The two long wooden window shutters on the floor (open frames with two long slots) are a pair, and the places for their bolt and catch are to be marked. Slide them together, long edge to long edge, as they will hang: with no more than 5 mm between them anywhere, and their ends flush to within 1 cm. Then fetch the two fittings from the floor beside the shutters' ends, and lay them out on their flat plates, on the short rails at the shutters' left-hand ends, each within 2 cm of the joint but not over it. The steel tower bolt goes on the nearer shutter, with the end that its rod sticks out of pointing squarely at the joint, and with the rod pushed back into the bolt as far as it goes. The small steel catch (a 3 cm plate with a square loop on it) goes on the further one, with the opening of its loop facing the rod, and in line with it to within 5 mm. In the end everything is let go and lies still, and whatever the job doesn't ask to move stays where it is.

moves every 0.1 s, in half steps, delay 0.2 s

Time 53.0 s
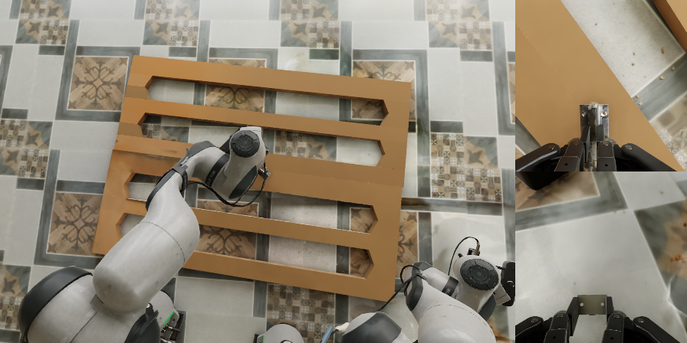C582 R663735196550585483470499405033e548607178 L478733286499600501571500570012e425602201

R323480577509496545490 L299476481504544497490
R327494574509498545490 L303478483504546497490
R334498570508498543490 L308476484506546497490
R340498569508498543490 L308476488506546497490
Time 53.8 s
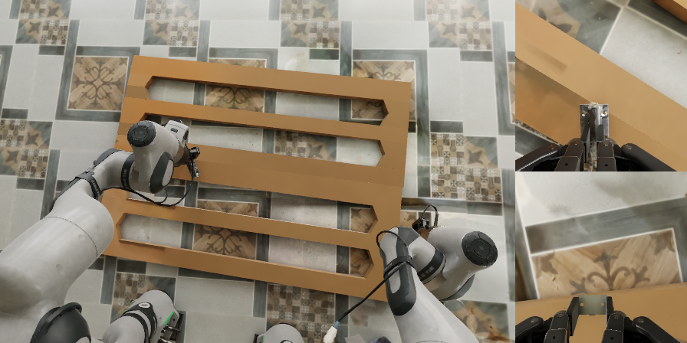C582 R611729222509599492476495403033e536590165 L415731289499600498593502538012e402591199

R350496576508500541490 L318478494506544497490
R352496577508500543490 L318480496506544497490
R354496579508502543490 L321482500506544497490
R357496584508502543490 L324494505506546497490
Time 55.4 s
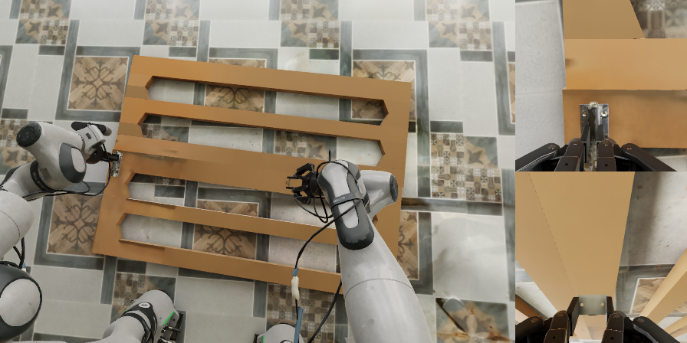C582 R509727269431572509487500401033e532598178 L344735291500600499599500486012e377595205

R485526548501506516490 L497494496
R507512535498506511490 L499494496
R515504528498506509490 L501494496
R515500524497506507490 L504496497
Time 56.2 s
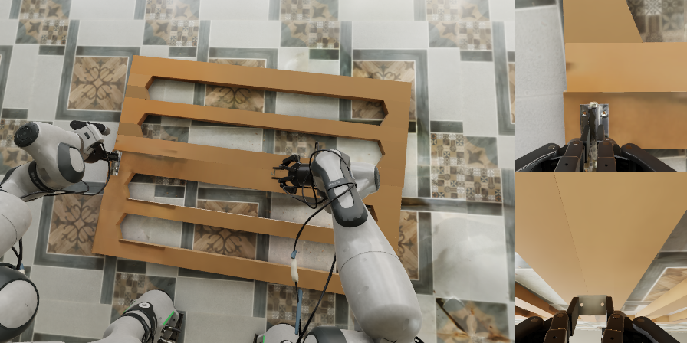C582 R499732278423563511488502401033e535607185 L344734292500600500599500486012e376595204

R499502504
R496498503
R496494501
R498496498
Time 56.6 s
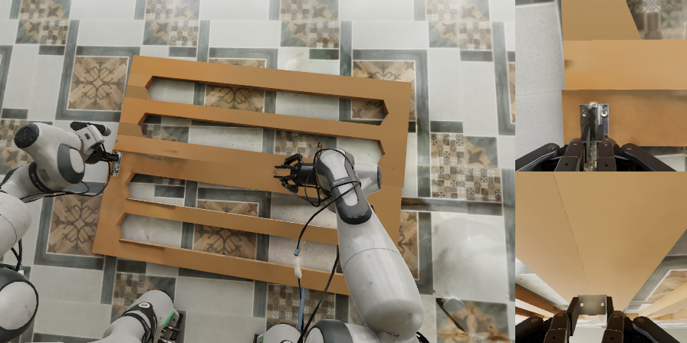C582 R500733279422561511486500401033e537609186 L345734291501600500599499486012e377594204

R499498496
R501498496
R501498496
R501498496
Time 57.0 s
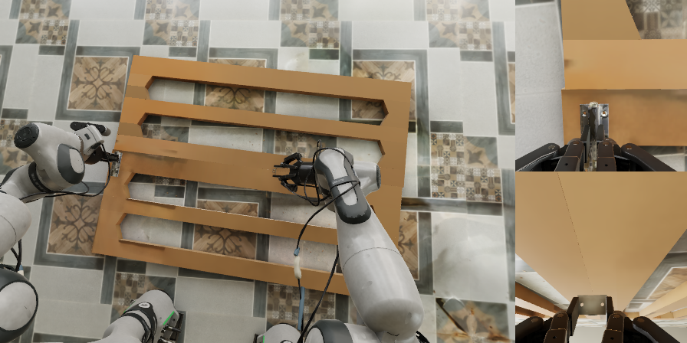C582 R500733279422561511485500401033e537609186 L345734291501600500599499486012e377594204

R501498496
R501498496
R493516497 L500518502
R485536497 L500536502
R481544497 L500544502
R480550502 L501548504
R485542505 L502538508
R491530506 L502528510
R496520509 L502518512
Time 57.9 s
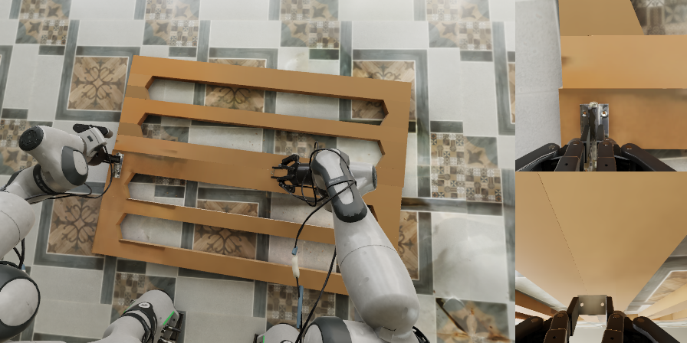C582 R498736278422561510486498401033e536610187 L345738290500600500599500486012e376595205

R500514510 L500512512
R500514510 L502512512
R500514510 L500512512
R498514509 L500510510
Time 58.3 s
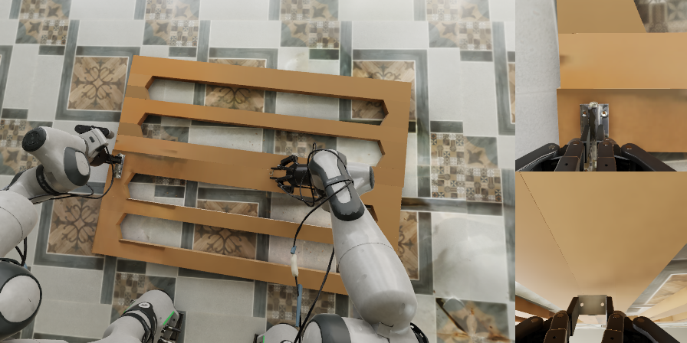C582 R497737278422561510486498401033e536611188 L345739290500600500599500486012e376596206

R497512507 L498508509
R497508505 L499504506500502500536
R499504506 L498500502500502500536
R501500506 L500498500500502500535
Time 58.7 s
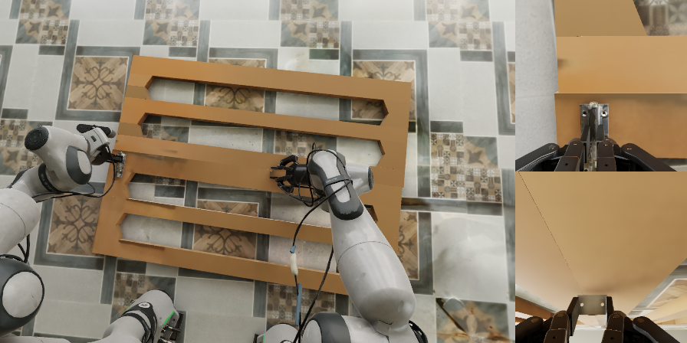C582 R497739278422562511485499401033e536612188 L345741291500600500599500486013e376597207

R503498504 L499498496500500500526
R502498502500500500535 L501486494500500500517
R500498500500500500535 L501474494500500500508
R500498498498500500535 L539446491498516492520
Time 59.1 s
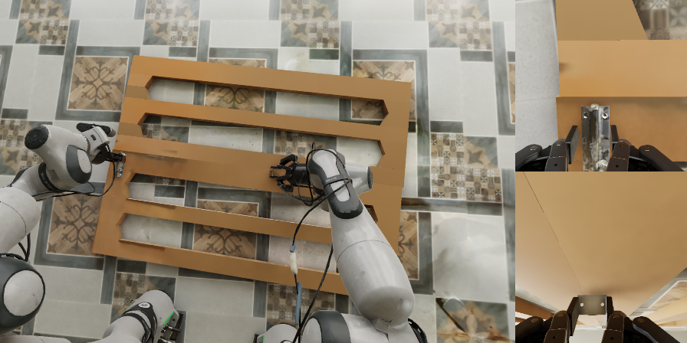C582 R497739279422562512485500401033e536612189 L345741292500600501599500486044e376597207

R500500498498500500526 L575420488497530486520
R500500498498500500516 L630420477498542478518
R500500498498500500506 L665430468497550474509
R500486498 L685454456498554470500
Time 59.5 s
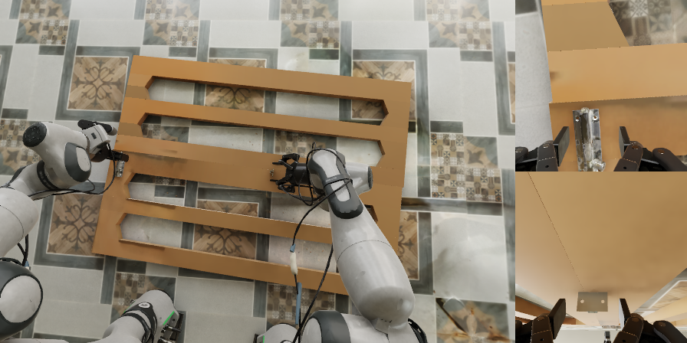C582 R497739279422562512485500401065e536612189 L350736294503600501597497478063e377596205

R502472498 L690476449498556470500
R529432492493504493500 L685488446500558469500
R557396487485508487500 L679492447503558471500
R607386473477514476500 L678492450507558470500
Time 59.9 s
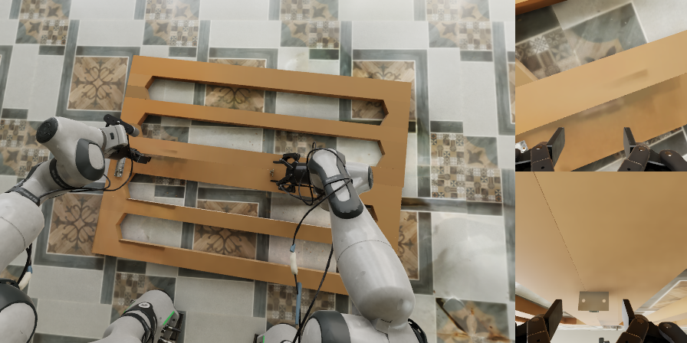C582 R497739280422562512485500401068e536611188 L379730293518598500586484452068e380591201

R651392457469518467500 L676490452508556470500
R677426444467520464500 L675492454510556469500
R687458436467522464500 L671494459513554471500
R687484436467524466500 L670498463517554470500
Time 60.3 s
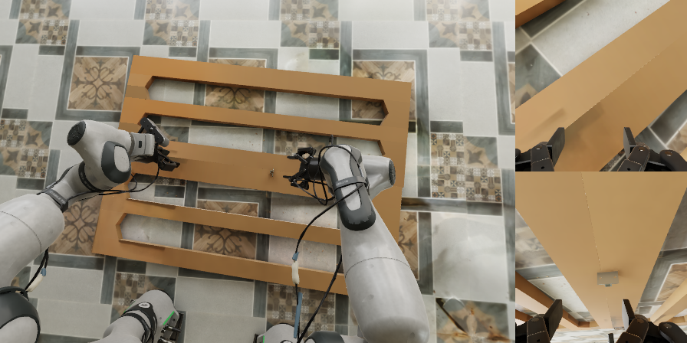C582 R513725282430570513477495403068e534604183 L408730290533594497565475428068e383591201

R686498440467524466500 L671504469519552470500
R683500447469526465500 L672510473523550469500
R685498454471526465500 L673514477525550469500
R685494458473528464500 L676514483527548468500
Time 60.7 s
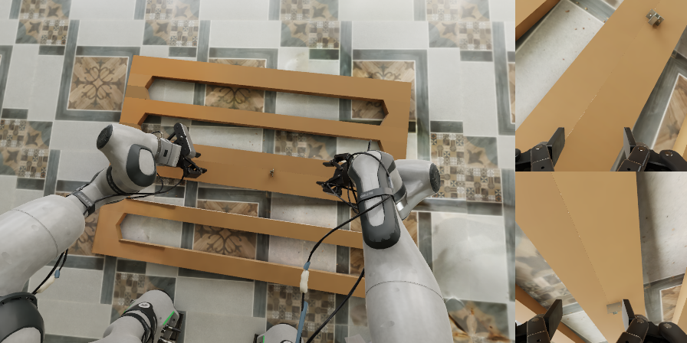C582 R543722275446583511462487408068e535599178 L437728285547588494538474411068e386592202

R688494462473528464500 L677512487526548466500
R691498466475530466500 L679512490528546466500
R692504469477530466500 L680512494530544466500
R694508469479530465500 L658514496527536468500
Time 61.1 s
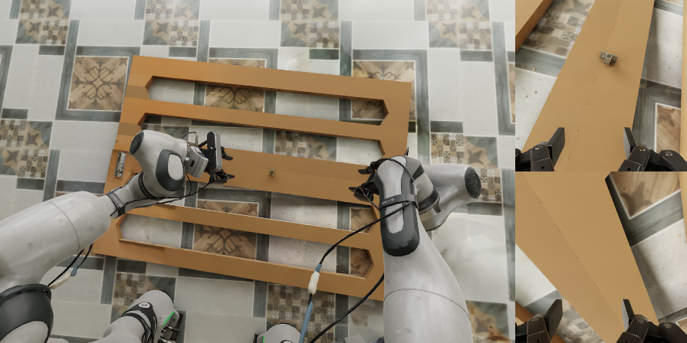C582 R571721269463592508446486417068e537600177 L464728282559581492509483402068e387597208

R696508471481530463500 L636516498523530473500
R699508474483532463500 L584516500515518483500
R701508476484532460500 L545516504508510490500
R676508483487528464500 L517514503503504495500
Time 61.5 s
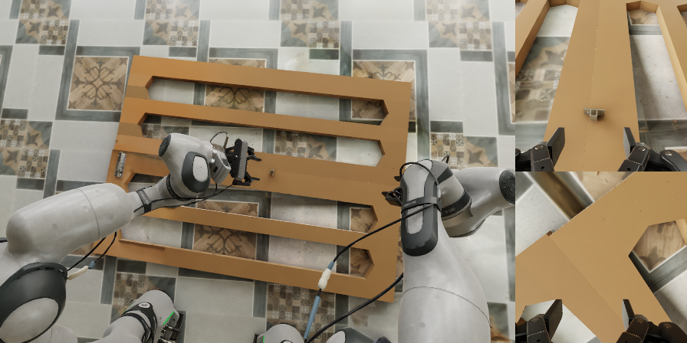C582 R600721264479598505432489428068e541604179 L488728280568572490489497401068e388605216

R652508485488524470500 L506510501
R599508493492516479500 L504508497
R559504499493508487500 L503508493
R533502500494504491500 L503506493
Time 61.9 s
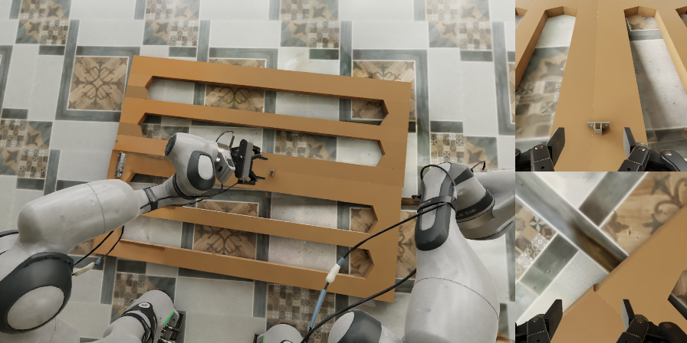C582 R624721261495600503421497438068e545610182 L491729281571570490486500401068e388608218

R522500498495502493500 L503506493
R517498495495502495500 L501504496
R515498493495502495500 L501502496
R511498492
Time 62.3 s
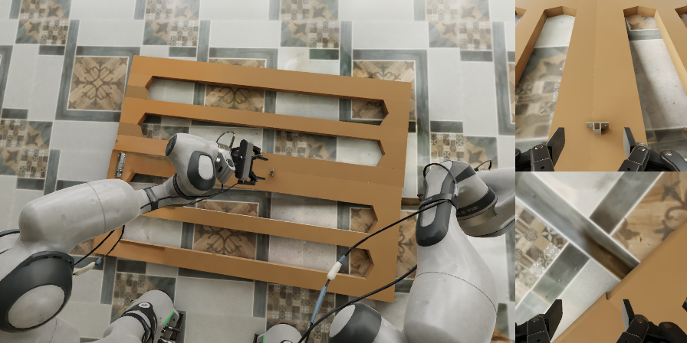C582 R628722262498600502420499440068e546613184 L491730281571570490486500401068e388609219

R507500495
R503500495
hold
hold
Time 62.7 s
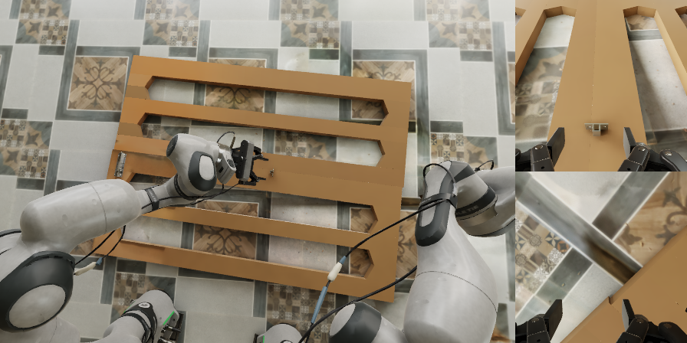C582 R629722261500600500419500441068e546613184 L492730281571570490486500401068e388609219

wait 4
L510520498
L522538498
L528552497
L532560498
L527552505
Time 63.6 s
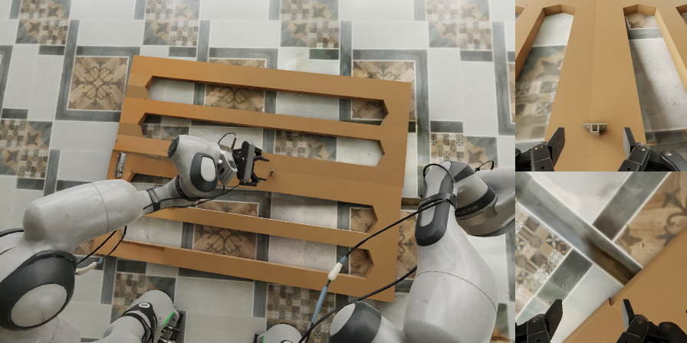C582 R629722261500600500419500441068e546613184 L493732280570570490486500401068e389610219

L521542512
L514526518
L510514519
L507508517
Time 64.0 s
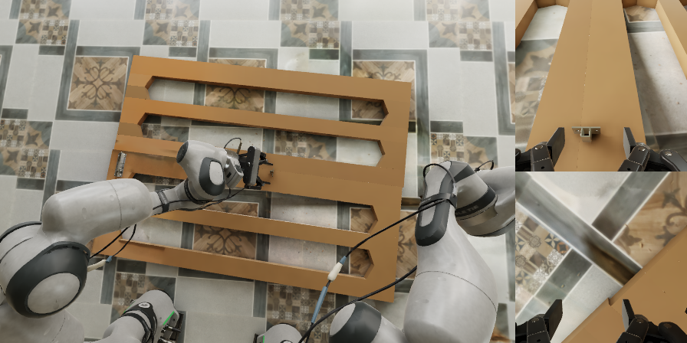C582 R629722261500600500419500441068e546613184 L496738278570571490486499401068e391614222

L507506515
L507506513
L506508511
L504508509
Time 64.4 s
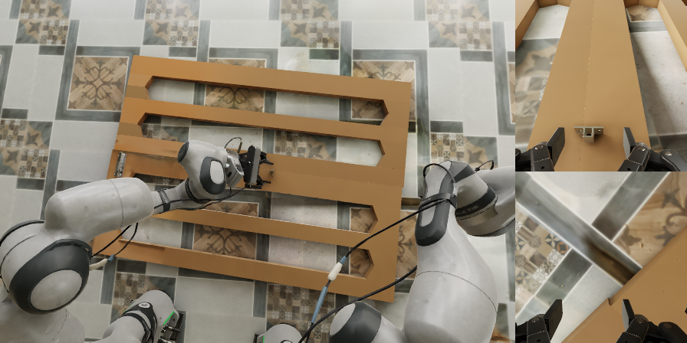C582 R629722261500600500419500441068e546613184 L496739278570570490486500401068e391615223

L503506507
L501504504
hold
hold
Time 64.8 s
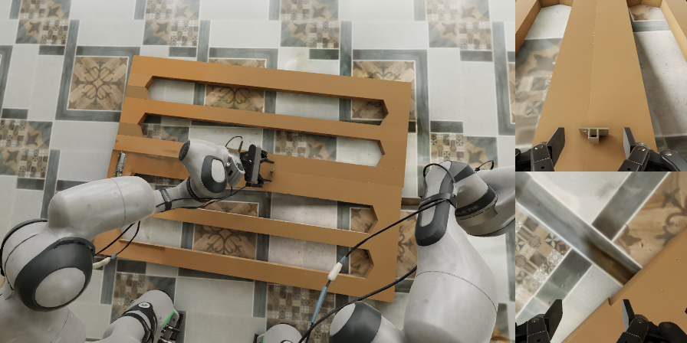C582 R629722261500600500419500441068e546613184 L497740280571570490486500401068e391616223

hold
L499498496498500500460
L499498496498500500460
L499498496498500500460
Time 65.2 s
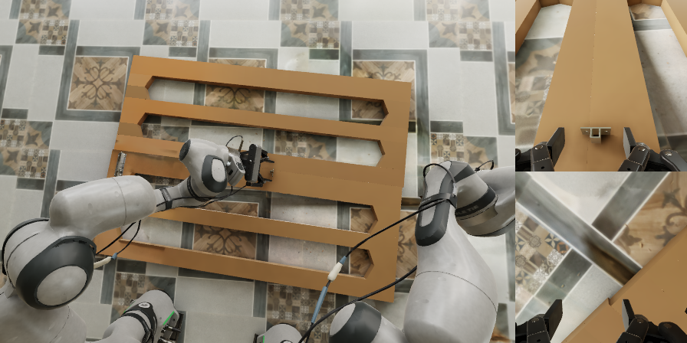C582 R629722261500600500419500441068e546613184 L497740280571570490486501401066e391617224

L499498496498500500460
L499498496498500500460
L499498496498500500463
L499498496498500500467
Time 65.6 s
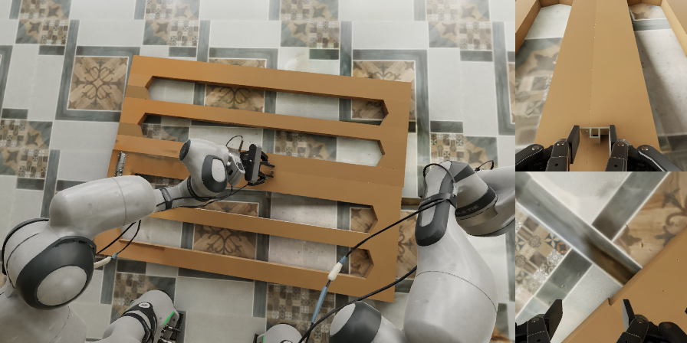C582 R629722261500600500419500441068e546613184 L497740280571570490486501401035e391617224

L499498496498500500467
L498484498500500502467
L496470499
L456442506488490510490
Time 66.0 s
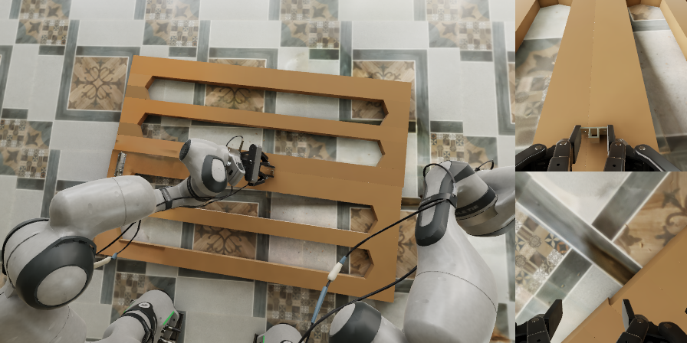C582 R629722261500600500419500441068e546613184 L497740280571570490486500401033e391617223

L419416513475482519490
L356420524463472531490
L308434531457466541490
L280458530454460546490
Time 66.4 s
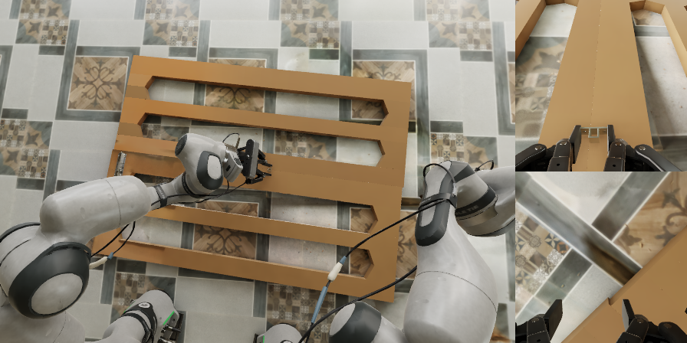C582 R629722261500600500419500441068e546613184 L492735282569572487491491401033e391612221

L275476527454458547490
L283488525456454549490
L294494529456454549490
L303494534458452549490
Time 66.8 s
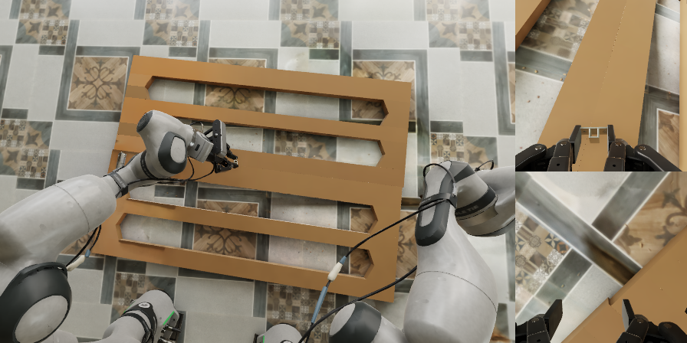C582 R629722261500600500419500441068e546613184 L459729288554582481515468406033e389602213

L307496537462452548490
L308496541464450548490
L309500543467450549490
L309506547469450549490
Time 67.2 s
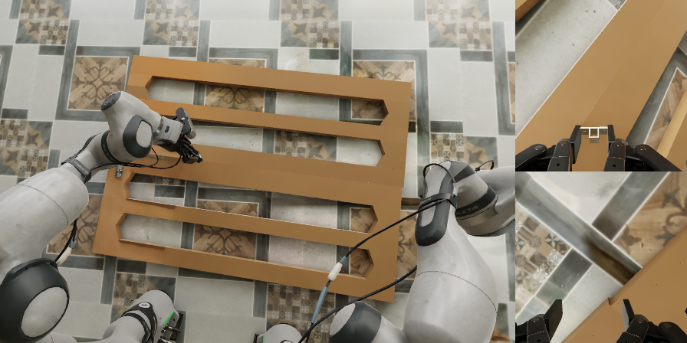C582 R629722261500600500419500441068e546613184 L425728292537589474548458423033e387600212

L310512553471452550490
L313520556473452550490
L312524558475452552490
L312536560480452553490
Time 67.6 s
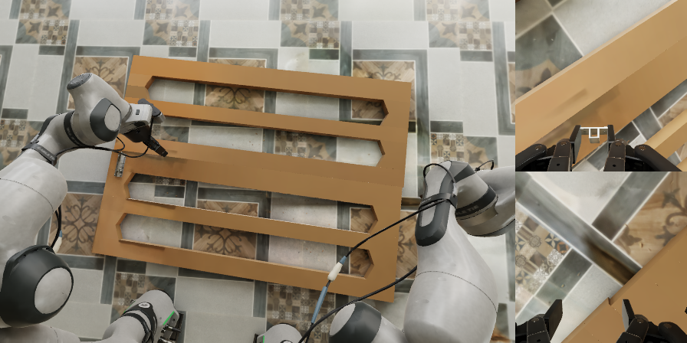C582 R629722261500600500419500441068e546613184 L392725297519592466577465447033e384604215

L312546562482452554490
L340560559485458550490
L366568554488466543490
L425562545493480526490
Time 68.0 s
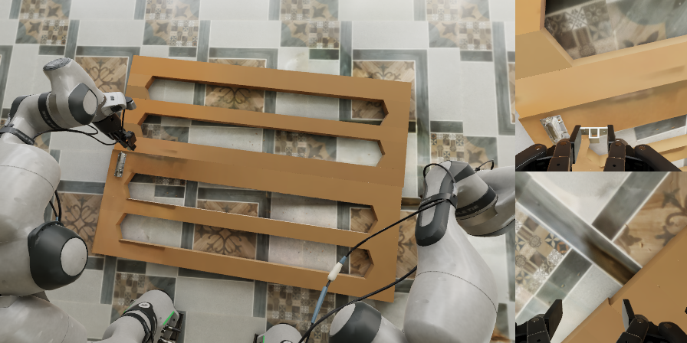C582 R629722261500600500419500441068e546613184 L360726302502591459596486474033e381616222

L470550534496492513490
L499534527
L508520519
L507514515501504496490
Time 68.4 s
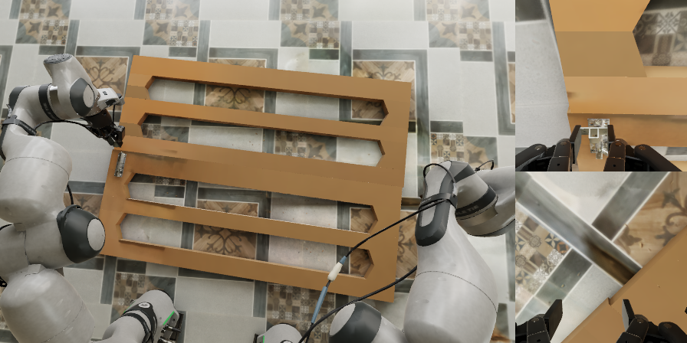C582 R629722261500600500419500441068e546613184 L346732306493589455599501487033e379630228

L506514511501504494490
L505516507501504494490
L507516503499504494490
L506512501501504494490
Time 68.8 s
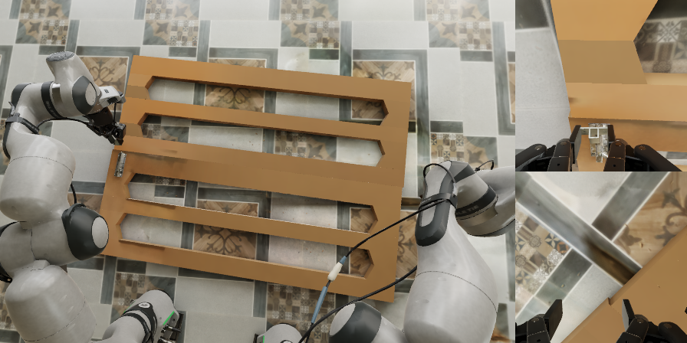C582 R629722261500600500419500441068e546613184 L346733308492589455599502488033e379632229

L506506501501502494490
L504500501
L505498503
L505498503
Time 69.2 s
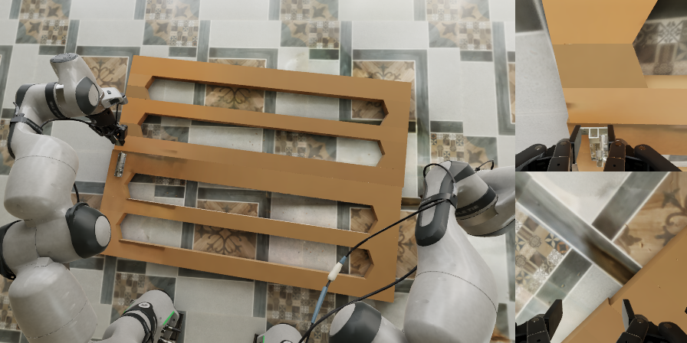C582 R629722261500600500419500441068e546613184 L346735308492589454599501486033e379634230

L504500501
hold
hold
hold
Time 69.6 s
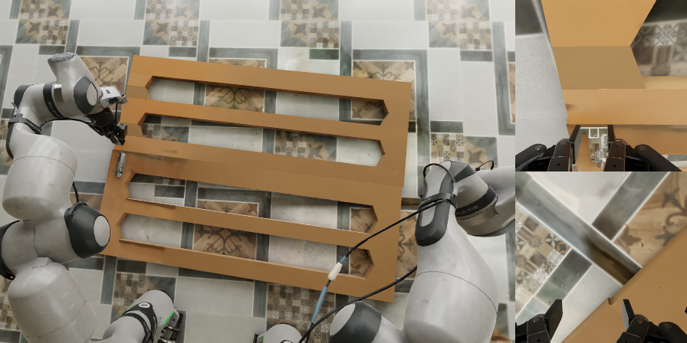C582 R629722261500600500419500441068e546613184 L347735308494589455599500486033e378634230

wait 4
L501516494
L500534490
L500540490
L498544492
L497534496
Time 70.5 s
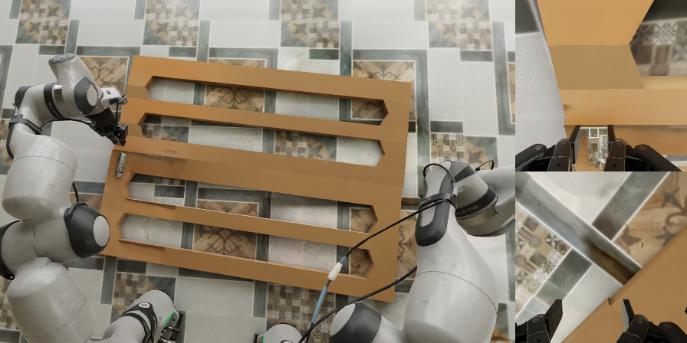C582 R629722261500600500419500441068e546613184 L347736307495589454599499486033e378634230

L498524500
L498514502
L499510504
L499510504
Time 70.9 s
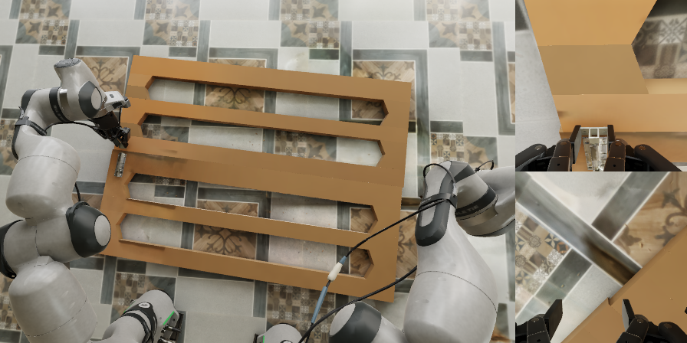C582 R629722261500600500419500441068e546613184 L347739306495588454599499486033e378635230

L498508502
L500506500
hold
hold
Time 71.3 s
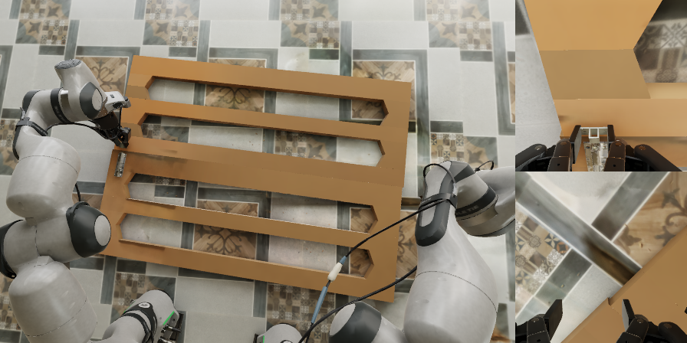C582 R629722261500600500419500441068e546613184 L347741307494589455599499486033e378635230

hold
L502496500
L502496500
L502496500500500502535
L502496500500500502535
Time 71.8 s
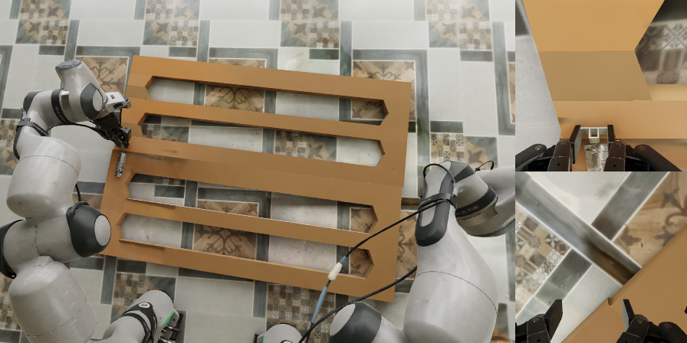C582 R629722261500600500419500441068e546613184 L347741307494589455599499486033e378635230

L502496500500500502535
L500496498498500500527
L500498498498500500518
L499500496498500500509
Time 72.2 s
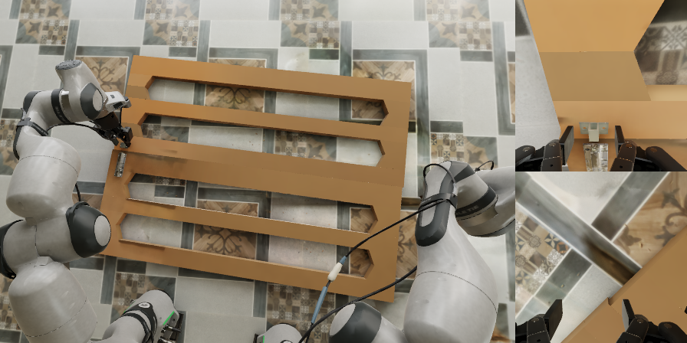C582 R629722261500600500419500441068e546613184 L347741307494589456599499486054e378635230

L499486496
L499474496
L497452484510500498500
L498448478514500497500
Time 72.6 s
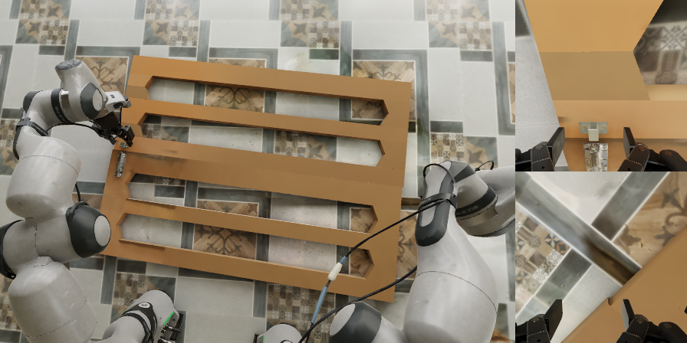C582 R629722261500600500419500441068e546613184 L347741307494590456599499486068e378634230

L496426458526502497500
L495416442538502495500
L499422431537502493500
L503416398545502489500
